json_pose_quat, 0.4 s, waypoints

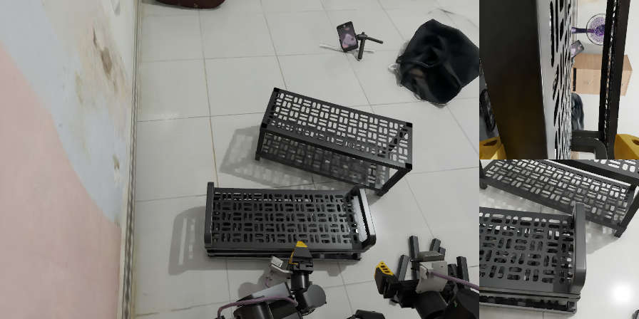R 125 -222 397, 87 -4 -49, 3 -99 12, 94. L 245 -48 118, 99 -11 -10, 10 0 100, 52. Camera -13 204 1100, 52 -6 -85, -4 -100 5
{"right": {"position": [0.125, -0.222, 0.397], "rotation": [0.047, 0.861, 0.042, 0.504], "gripper": 0.094}, "left": {"position": [0.245, -0.048, 0.118], "rotation": [0.504, 0.549, 0.497, 0.444], "gripper": 0.052}}

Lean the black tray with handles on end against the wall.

{"right": {"position": [0.120, -0.220, 0.405], "rotation": [0.047, 0.853, 0.045, 0.518]}, "left": {"position": [0.248, -0.050, 0.118], "rotation": [0.506, 0.560, 0.491, 0.434], "gripper": 0.012}}
